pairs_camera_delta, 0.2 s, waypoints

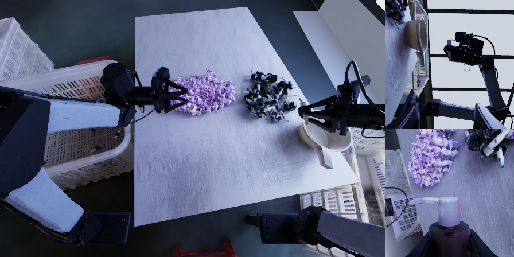R 327 -46 441, -63 -15 76, 60 53 60, 29. L -29 -100 473, 100 1 1, 1 -47 -88, 46. Camera 572, 0 -46 -89

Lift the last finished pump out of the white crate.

R: position x=-75 y=-37 z=+18 rotation rx=+1.4 ry=-10.9 rz=+4.0 grip=-28 | L: position x=-2 y=-1 z=+0 rotation rx=+0.0 ry=-0.1 rz=-0.3 grip=+1
